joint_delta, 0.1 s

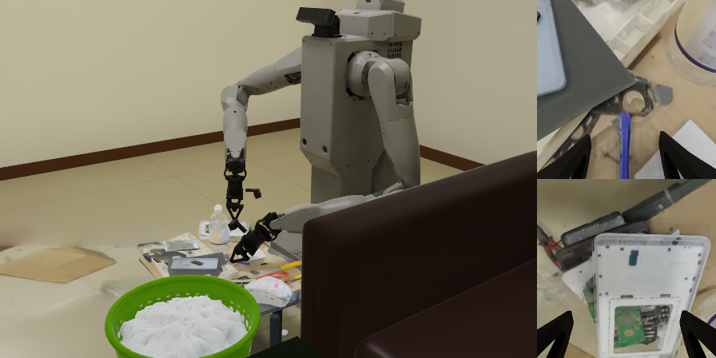R joints -34 -63 79 116 44 -2 67, 341 -240 87, 2 -3 -100, 54 84 -1, 88. L joints -2 18 -33 -93 -3 34 23, 468 -28 27, 42 -55 -72, -79 -61 0, 56. Camera 1373 1485 967, -54 -77 -34, -82 57 0

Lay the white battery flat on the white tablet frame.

R497533509512522492516502 L485508516475508493494533
